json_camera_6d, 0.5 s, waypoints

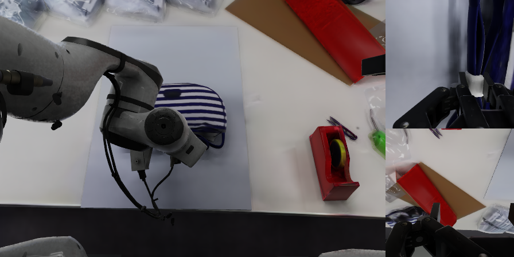R 355 -106 564, 1 -7 100, -100 3 1, 88. L -51 36 905, 1 12 99, -10 -99 12, 25. Camera 867, -2 -46 -89
{"right": {"position": [0.355, -0.106, 0.564], "rotation": [0.031, 0.997, 0.068, -0.999, 0.030, 0.014], "gripper": 0.088}, "left": {"position": [-0.051, 0.036, 0.905], "rotation": [-0.995, 0.100, -0.005, -0.100, -0.988, 0.116], "gripper": 0.025}}

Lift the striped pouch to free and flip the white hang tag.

{"right": {"position": [0.355, -0.106, 0.564], "rotation": [0.031, 0.997, 0.068, -0.999, 0.030, 0.014], "gripper": 0.088}, "left": {"position": [0.068, -0.038, 0.845], "rotation": [-0.985, 0.159, -0.061, -0.163, -0.984, 0.073], "gripper": 0.000}}
